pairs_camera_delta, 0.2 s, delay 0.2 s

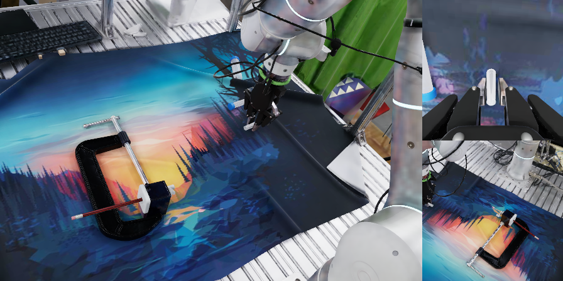R 125 -48 1204, -22 67 71, 61 67 -43, 18. Camera 815, 22 -66 -71

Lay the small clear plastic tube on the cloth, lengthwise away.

position x=-3 y=-1 z=+0 rotation rx=-0.2 ry=-0.3 rz=+0.0 grip=-18
